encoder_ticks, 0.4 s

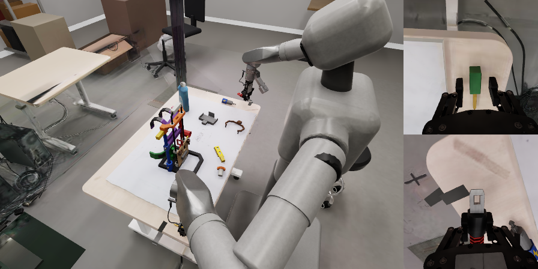R joints 73 73 -100 -62 -57 -62 23, 353 -573 46, -1 -2 -100, 42 91 -2, 22. L joints -53 69 87 -106 47 -38 -57, 305 315 11, 1 1 -100, -9 100 0, 33. Camera 95 614 844, 32 -65 -69, -90 -44 0
2875,2882,905,1344,1405,1348,2304,22,1441,2831,3035,840,2578,1611,1403,33

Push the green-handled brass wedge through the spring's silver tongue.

2875,2882,905,1344,1405,1348,2304,0,1444,2825,3037,845,2588,1612,1408,0
